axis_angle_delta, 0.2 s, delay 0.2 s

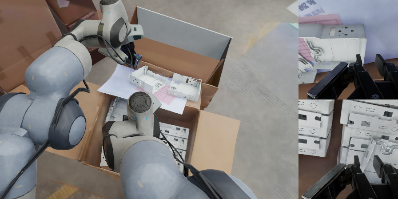R 457 47 226, 13 7 -99, -5 100 6, 30. L 723 101 282, -11 -17 -98, 49 85 -21, 31. Camera 151 -24 1148, 42 3 -91, 8 -100 0

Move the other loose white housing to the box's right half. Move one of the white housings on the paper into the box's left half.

right position: 1.6 1.1 0.2; rotation: -0.27 0.20 -0.94 10.3; gripper: 3.0
left position: 0.2 0.0 -0.1; rotation: -0.48 -0.83 0.28 0.3; gripper: 3.1
